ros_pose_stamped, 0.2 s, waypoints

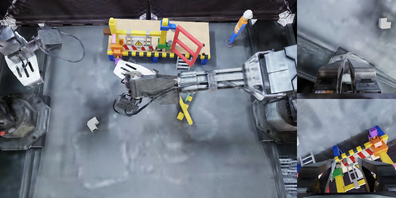R 146 33 131, 61 -2 -79, 39 88 28, 43. L 86 330 212, 0 -1 -100, -87 -49 0, 2. Camera -177 20 787, 31 -1 -95, -3 -100 0
right_pose: {position: {x: 0.1457, y: 0.0326, z: 0.1306}, orientation: {x: 0.238, y: 0.916, z: 0.073, w: 0.314}}
right_gripper: {position: 0.0431}
left_pose: {position: {x: 0.0859, y: 0.3303, z: 0.2115}, orientation: {x: 0.863, y: -0.506, z: 0.003, w: 0.004}}
left_gripper: {position: 0.0020}

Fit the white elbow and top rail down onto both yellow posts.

right_pose: {position: {x: 0.1200, y: 0.0428, z: 0.1234}, orientation: {x: 0.261, y: 0.937, z: 0.088, w: 0.215}}
right_gripper: {position: 0.0418}
left_pose: {position: {x: 0.0858, y: 0.3302, z: 0.2117}, orientation: {x: 0.863, y: -0.506, z: 0.003, w: 0.004}}
left_gripper: {position: 0.0012}
